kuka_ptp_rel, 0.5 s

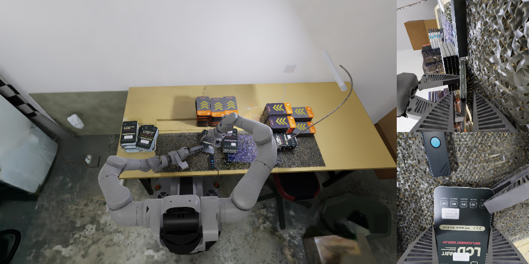R joints 13 -39 -133 -76 -24 33 21, 575 -166 33, 18 26 -95, 13 95 29, 95. L joints 21 33 125 -78 30 5 37, 527 -108 35, 43 -87 -24, 5 29 -96, 32. Camera -170 -43 1379, 53 -3 -85, -5 -100 1

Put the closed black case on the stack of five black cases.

R: GRIP(88.2)
L: PTP_REL {A1 0.22, A2 -0.01, A3 -0.18, A4 0.06, A5 -0.19, A6 0.10, A7 0.08}
L: GRIP(0.0)
